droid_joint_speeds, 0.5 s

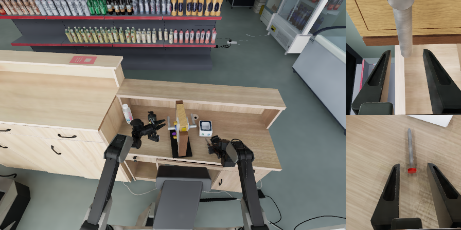R joints 5 151 -63 -61 12 -11, 517 -252 21, 78 28 -56, 35 -94 1, 28. L joints -13 148 -91 -61 -49 95, 550 74 229, 46 -89 0, 1 0 -100, 34. Camera -59 5 1013, 65 1 -76, 1 -100 0

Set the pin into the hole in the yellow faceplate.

[0.00, 0.07, -0.08, 0.00, -0.01, 0.00, 0.74, 0.00, 0.00, 0.00, 0.00, 0.00, 0.00, 0.67]
